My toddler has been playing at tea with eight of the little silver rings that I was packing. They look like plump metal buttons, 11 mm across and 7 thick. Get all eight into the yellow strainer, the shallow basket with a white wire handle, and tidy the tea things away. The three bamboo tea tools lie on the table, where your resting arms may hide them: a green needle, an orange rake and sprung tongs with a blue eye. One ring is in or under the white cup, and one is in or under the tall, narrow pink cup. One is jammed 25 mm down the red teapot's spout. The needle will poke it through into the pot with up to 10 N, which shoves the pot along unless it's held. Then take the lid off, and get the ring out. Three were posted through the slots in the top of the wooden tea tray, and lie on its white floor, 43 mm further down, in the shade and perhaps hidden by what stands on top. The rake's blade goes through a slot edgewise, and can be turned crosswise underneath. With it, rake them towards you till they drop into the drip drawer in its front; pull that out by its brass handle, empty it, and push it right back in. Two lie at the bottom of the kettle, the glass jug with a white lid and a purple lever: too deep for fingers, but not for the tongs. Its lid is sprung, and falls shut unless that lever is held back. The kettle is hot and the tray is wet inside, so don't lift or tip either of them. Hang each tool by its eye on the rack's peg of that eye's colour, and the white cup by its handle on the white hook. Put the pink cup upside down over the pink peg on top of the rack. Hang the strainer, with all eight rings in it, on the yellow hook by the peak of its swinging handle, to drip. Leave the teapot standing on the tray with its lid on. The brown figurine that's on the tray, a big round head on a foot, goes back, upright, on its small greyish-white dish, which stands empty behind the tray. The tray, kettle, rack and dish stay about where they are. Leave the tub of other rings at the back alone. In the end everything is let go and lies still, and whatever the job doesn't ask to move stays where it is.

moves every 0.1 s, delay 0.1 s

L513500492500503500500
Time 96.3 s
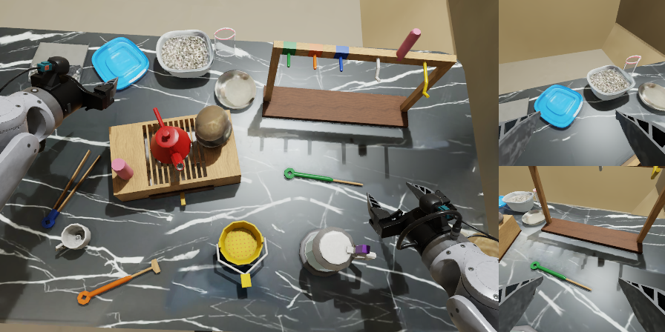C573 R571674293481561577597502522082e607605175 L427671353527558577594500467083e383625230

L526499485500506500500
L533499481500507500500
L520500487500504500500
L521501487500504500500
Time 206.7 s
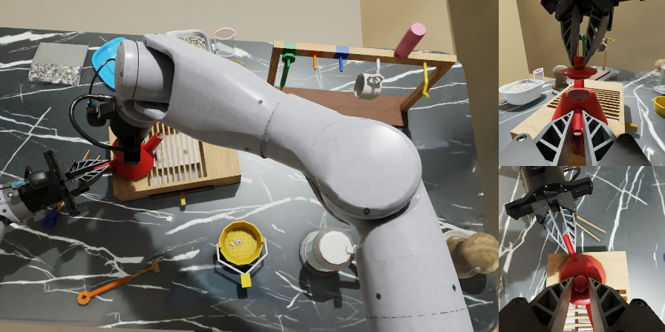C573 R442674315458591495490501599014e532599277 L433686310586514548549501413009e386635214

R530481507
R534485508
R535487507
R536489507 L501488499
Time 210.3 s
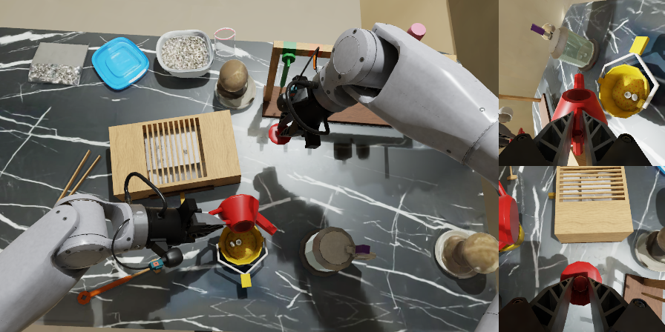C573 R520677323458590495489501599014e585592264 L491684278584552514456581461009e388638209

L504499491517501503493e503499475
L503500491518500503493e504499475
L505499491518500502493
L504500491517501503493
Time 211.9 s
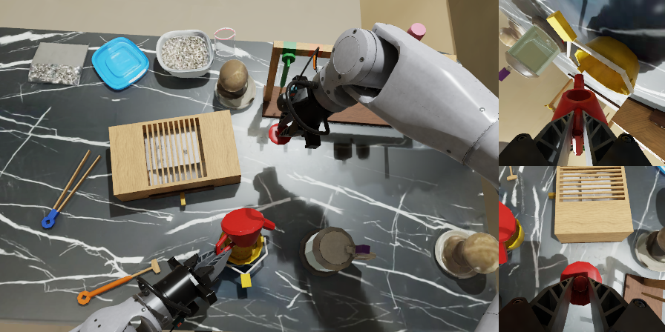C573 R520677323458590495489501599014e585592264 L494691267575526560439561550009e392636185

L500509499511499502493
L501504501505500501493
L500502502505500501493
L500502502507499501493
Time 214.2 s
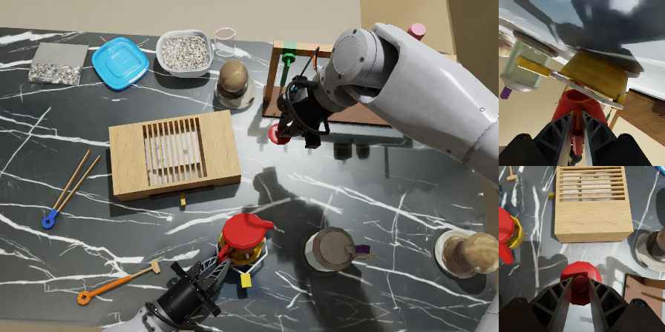C573 R520677323458590495489501599014e585592264 L494697265574513566436544563009e399641181

hold
L499476503499500499493
L499454504498500497493
L498454508494499491493
L497468510489498488493
L496478512489498487493
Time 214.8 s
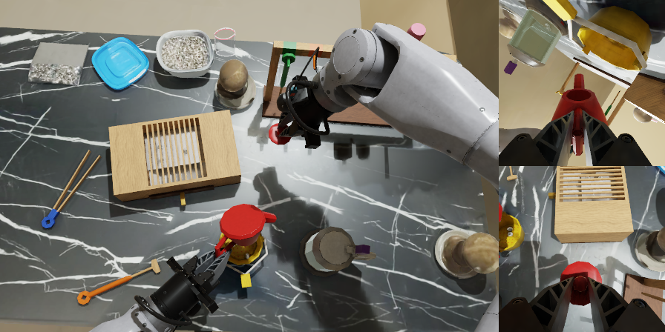C573 R520677323458590495489501599014e585592264 L494683267574512566439554558009e394636182

L496481513489498486493
L496484514488498487493
L496483514489498487493
L496484514489497487493e502501498
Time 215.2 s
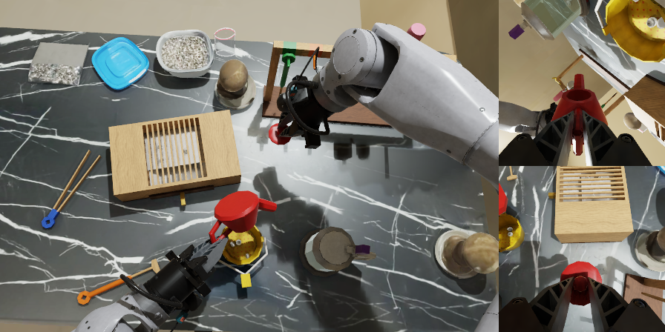C573 R520677323458590495489501599014e585592264 L492676273574510567450575543009e392634183

L496486514489497487493e503502497
L496487514489497486493
L496490514488497487493
L496490515489497487493
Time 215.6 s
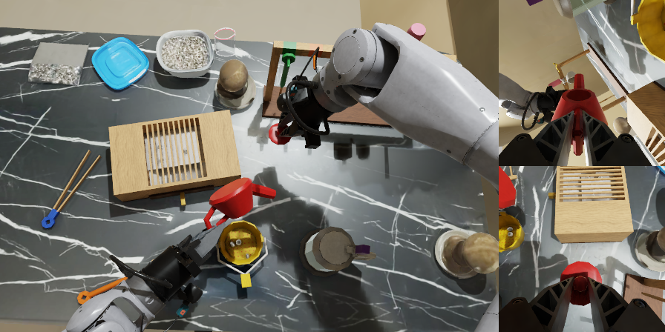C573 R520677323458590495489501599014e585592264 L490671278573509568465590525009e393635183

L496491515489497487493
L495493515488497487493
L495495515488497486493
L496496514489497486493
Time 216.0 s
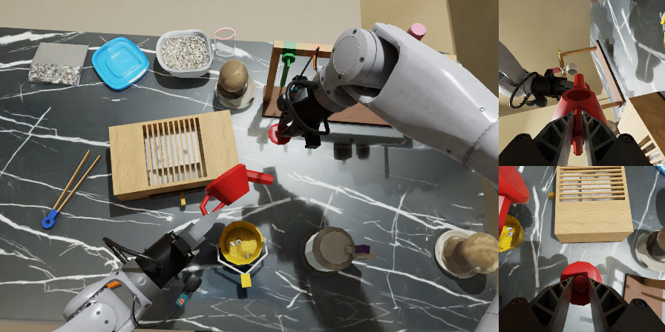C573 R520677323458590495489501599014e585592264 L489669284572509569483598505009e394637183

L495499514489497487493
L495499515488497487493
L495499516488497487493
L495499515488497487493
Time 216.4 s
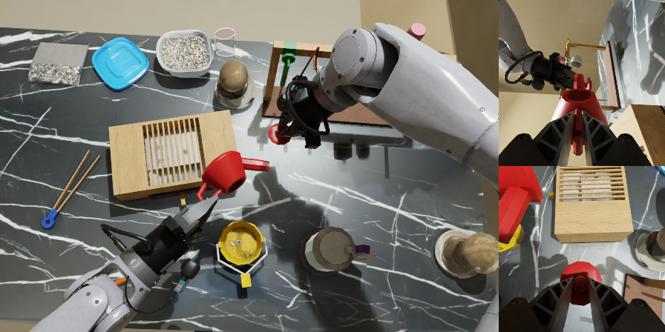C573 R520677323458590495489501599014e585592264 L487668289570508571503599486009e396640184

L495500515488497487493
L495500515488497487493
L495500515488497487493
L495500514489497487493
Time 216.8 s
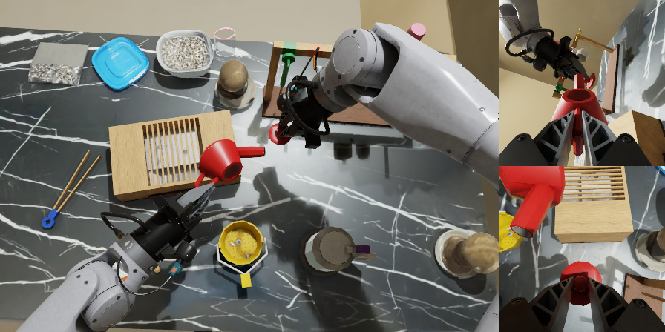C573 R520677323458590495489501599014e585592264 L486668295569508572523592468009e399643185

L495500514489497487493
L495501515488497487493
L495501515488497487493
L495502515488497487493
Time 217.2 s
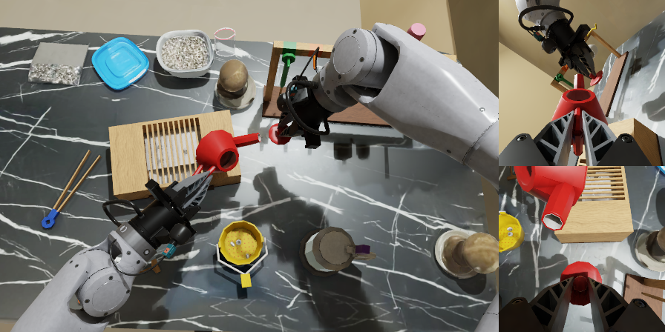C573 R520677323458590495489501599014e585592264 L484668301568509573541578453009e401647187

L495503515488497487493
L495503515488497487493
L495503515488497487493
L495504515488497487493
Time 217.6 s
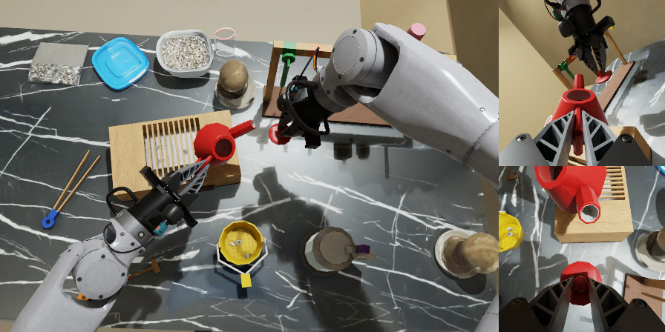C573 R520677323458590495489501599014e585592264 L483670306566511574556558441009e404650190

L495505515488497486493
L495505515488497486493
L495506515488497487493
L495506515488497487493
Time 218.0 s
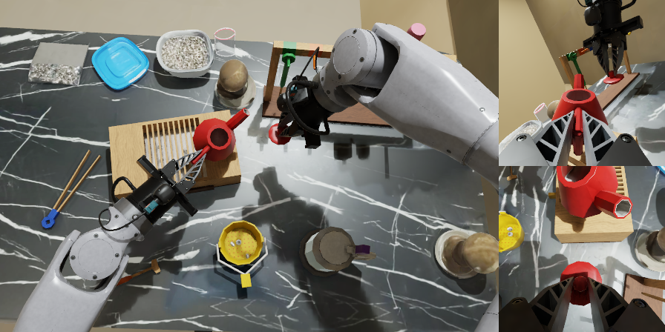C573 R520677323458590495489501599014e585592264 L481672312566512575568533435009e408654192

L495506515488497487493
L495508514489497487493
L496510514490497488493
L497515509493498493493
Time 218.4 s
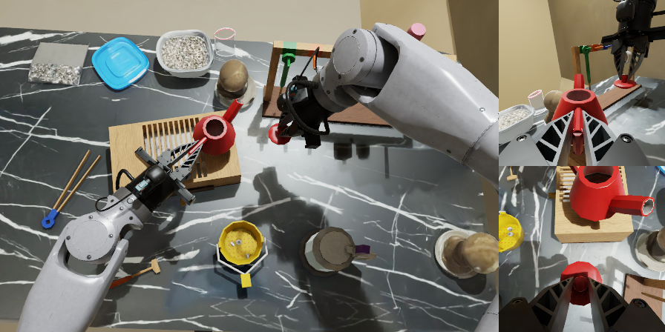C573 R520677323458590495489501599014e585592264 L479675317565514575575508434009e412657195

L499514504498499497493
L500513501
L501511501499501499493
L501509501
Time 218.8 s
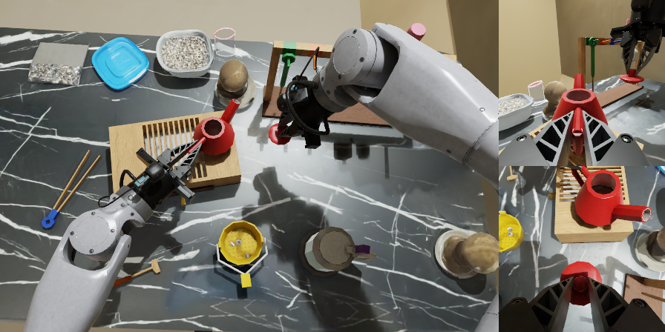C573 R520677323458590495489501599014e585592264 L479681319564514575576502435009e414658197

L501507501
L501507500499500499493
L501507500
L502507500
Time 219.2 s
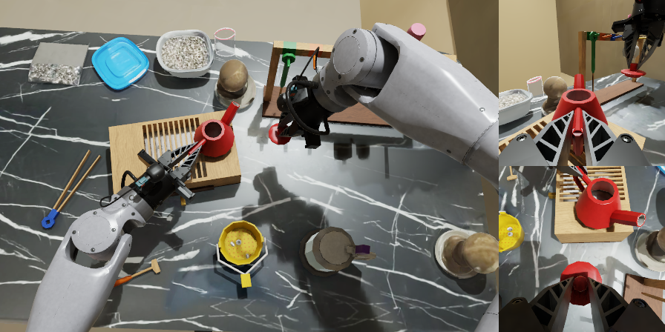C573 R520677323458590495489501599014e585592264 L478684319564515575576501435009e415659198

L502504500
hold
hold
hold
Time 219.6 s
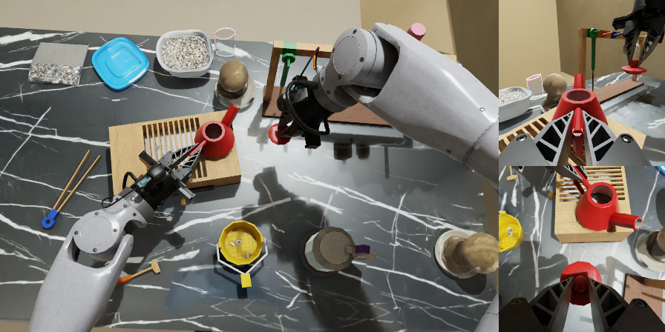C573 R520677323458590495489501599014e584592265 L479685319565515575576500435009e415659198

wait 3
R485498501500496500490
R470495502500491500490
R465494502500490500490
R465495503500490500490
R463495503500490500490
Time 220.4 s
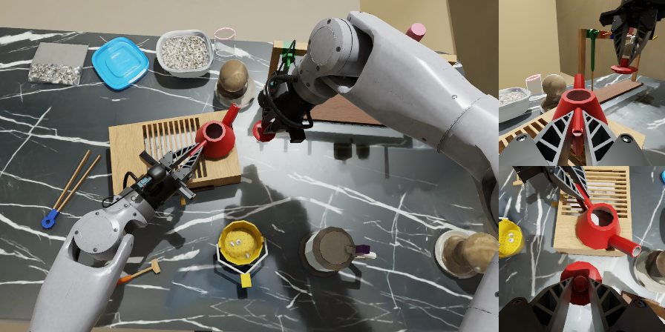C573 R511675324458591491481501598014e578592268 L479685319565514575576500435009e415659198

R464495502500490500490
R464495502500490500490
R465495502500490500490
R467496501500491500490
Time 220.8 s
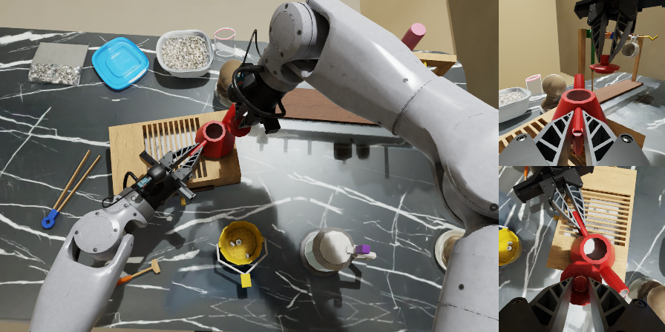C573 R497673326460590484466501594014e564593274 L479685319565514575576500435009e415659198

R478498501500495500490
R483500501500496500490
R484501501500495500490
R487501500500497500490
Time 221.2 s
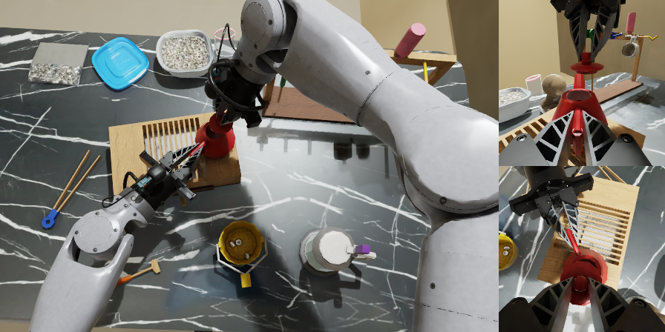C573 R489672327462591481458501591014e554594277 L479685319565514575576500435009e415659198

R492504499
R495506500500499500490
R496509500
R498509499
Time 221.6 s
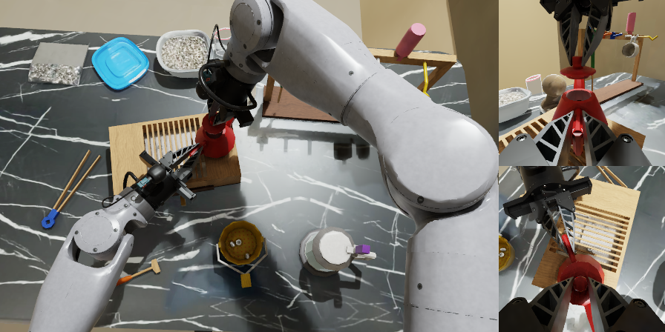C573 R486673327462591480456501590014e551595277 L479685319565514575576500435009e415659198

R499509499e495499500
R499507500e495498500
R501505501
R500504501
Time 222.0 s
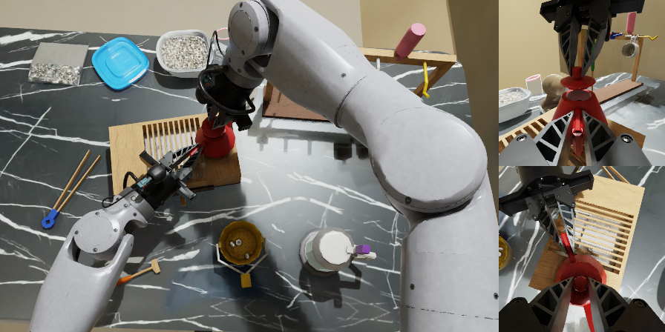C573 R485676327463591480456502590014e549596277 L479685319565514575576500435009e415659198

R499505500
R499506500
R499504500
R500502500
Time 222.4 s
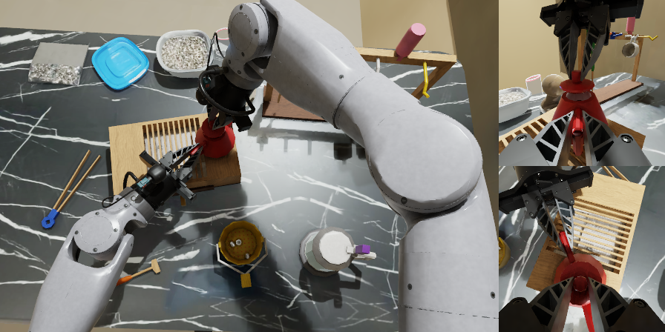C573 R485678327463591480456501590014e548597277 L479685319565514575576500435009e415659198

hold
hold
R500503499
R500505499
R500504498499501500490
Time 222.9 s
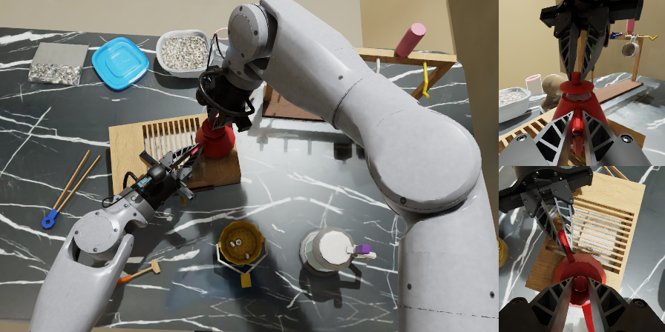C573 R485679327463591480456501590014e548597277 L479685319565514575576500435009e415659198

R500503499
R500503500
R500503500
R499504500
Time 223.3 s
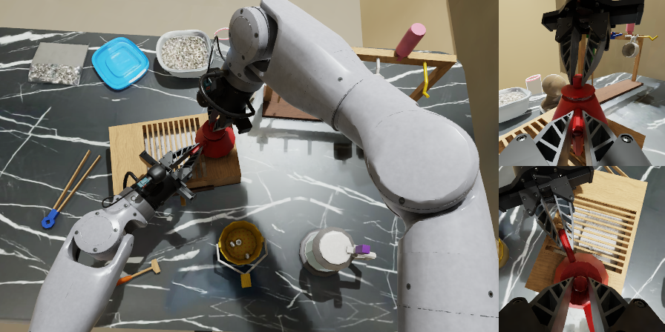C573 R485680327462590480456502590014e548598277 L479685319565514575576500435009e415659198

R499504500
R499504500
R500504500
R500504500
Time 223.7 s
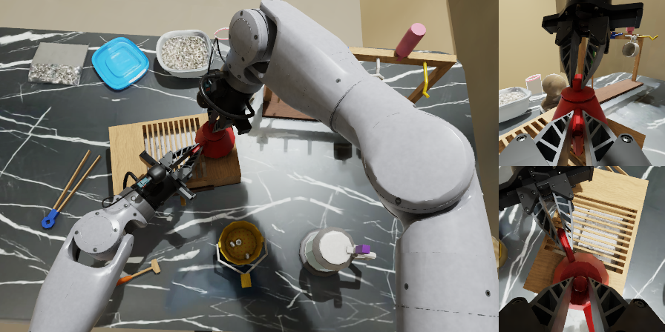C573 R485681327462590480456502590015e548599277 L479686319565514575576500435009e415659198

R500503500
hold
hold
hold
R499501500501500500518
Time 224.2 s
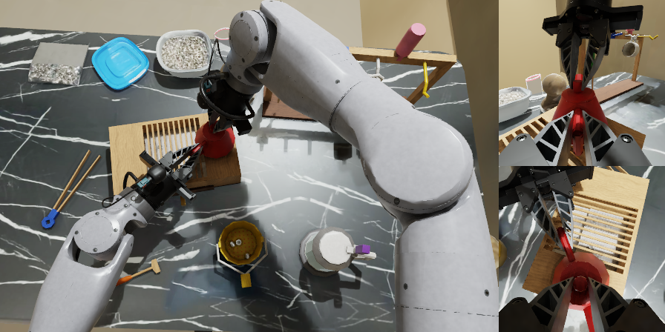C573 R485682327462590480456502590015e548599277 L479686319565515575576500435009e415659198

R500501500500500500518
R500500499500500500513
hold
hold
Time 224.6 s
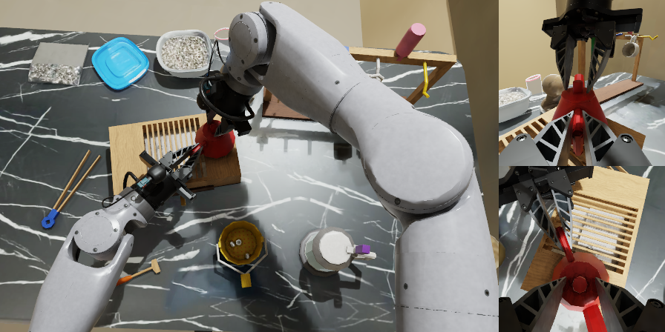C573 R485682327462590480456501590031e548599277 L479685319565514575576500435009e415659198

hold
hold
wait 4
L500500500500500500527
L500500500500500500527
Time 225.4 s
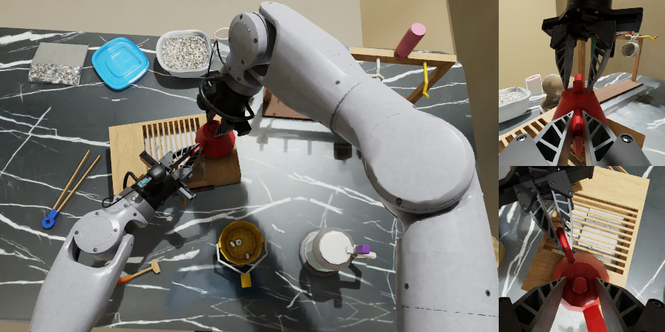C573 R485682327462591480456501590031e548599277 L479685319565514575576500435009e415659198

L499501500500500500519
L499501500
hold
L499502500
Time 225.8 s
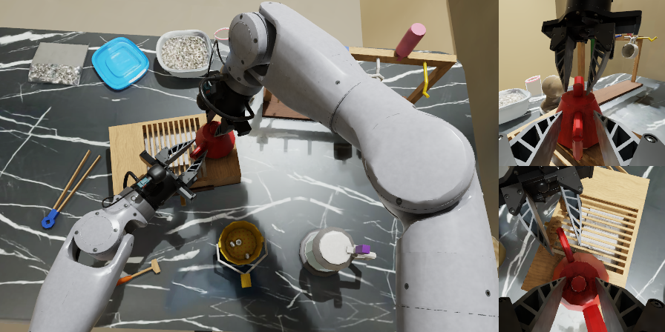C573 R485682327462591480456501590031e548598277 L479685319565514575576500434034e415659197

L499502500
L499502500
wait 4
R507487503 L491499489
R514474506499501501500 L482497477
R517466511 L478497471499500501500
R511478508 L486499481
R516485505500505503500 L486501481497503504507
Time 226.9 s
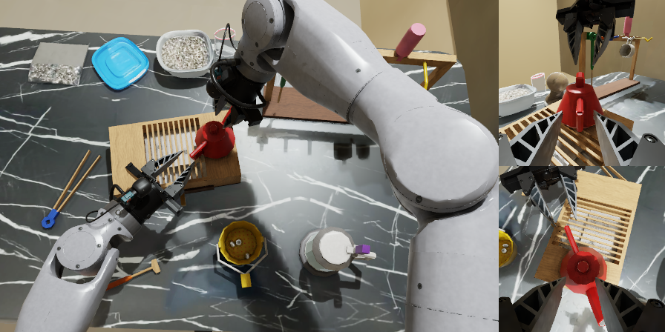C573 R490673328462590480457502590031e553594277 L472685312564515575576500435034e411655190

R526487503499509504500 L482503475495505507507
R536485506499511505500 L478504472495504509500
R536485505499512506500 L480506471494504509500
R536487505499513506500e538490487 L481507471493505509500
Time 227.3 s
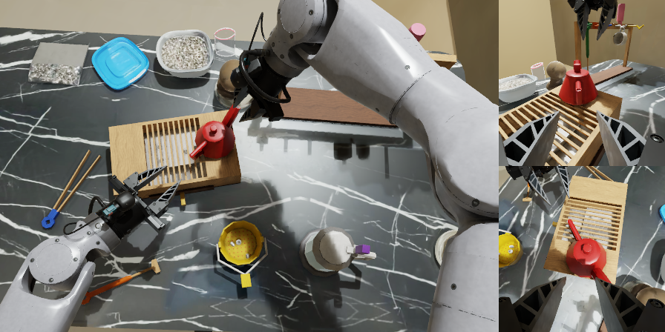C573 R500668329454587483468501595031e564591274 L464686303566526570572503431040e403647185

R536488504499512506500e535491486 L481506473493506509500
R538489504499512505500 L481506473493506509500
R538489504499512505500 L481507473493505510500
R537490505499512506500 L481507472493505509500
